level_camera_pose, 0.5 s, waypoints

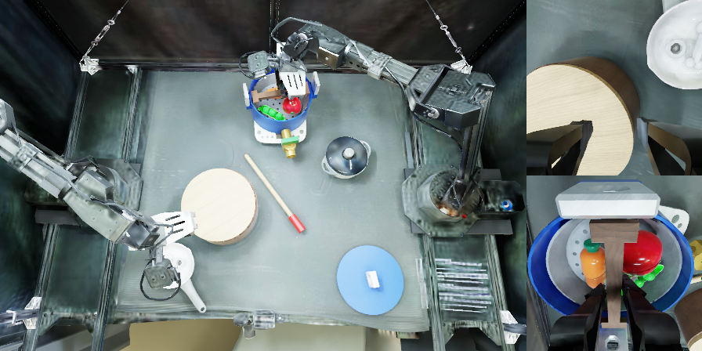R 50 804 484, -25 97 -6, 18 -1 -98, 16. L -189 773 104, 27 96 7, -93 27 -23, 38. Camera 924, 0 96 29, 100 0 0
R512701371475597494518499402016 L453693276527596507407527477038

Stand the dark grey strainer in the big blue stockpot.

R512706371475597494518499402000 L453693276526596507407527477039
